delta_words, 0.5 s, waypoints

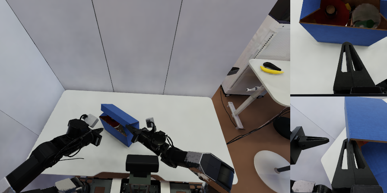R -68 617 298, -81 0 58, 42 69 58, 2. L -197 627 282, 38 64 66, 87 0 -50, 0. Camera 853, 2 78 62, 100 -3 0

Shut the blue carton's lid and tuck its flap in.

R left 6 down 22 near 8 tipaway 17 tipright 13 close 2 L down 1 away 1 tipaway 0
